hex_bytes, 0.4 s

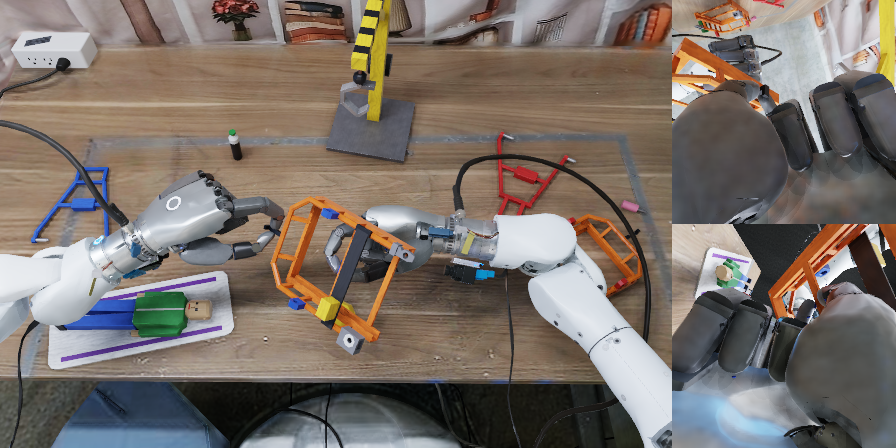R 6 673 333, -69 1 -73, 70 -25 -66, 6, tips -30 -161 222, -27 -173 223, -10 -145 132, 11 -149 125, 27 -153 115. L -81 663 389, 85 51 9, 35 -69 64, 4, tips -22 158 228, -24 169 229, -4 146 139, 19 148 135, 33 153 123. Camera 879, 0 86 52, 100 0 0

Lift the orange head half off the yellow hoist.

7FF800801800800800BA07D28658347E479F82A8008008008008008008008008008047FF803808802801FFF800800800800800800800800800800800800800800800
